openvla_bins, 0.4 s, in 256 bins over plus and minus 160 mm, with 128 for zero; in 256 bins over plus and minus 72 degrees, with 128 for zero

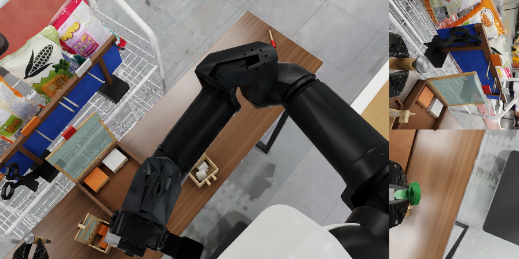R -138 259 861, -17 34 92, -34 86 -38, 14. L -377 270 854, -5 -67 74, 100 -4 3, 18. Camera 1054, 0 -38 -93

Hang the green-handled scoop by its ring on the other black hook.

140 55 142 122 94 151 0 128 128 128 128 128 128 0
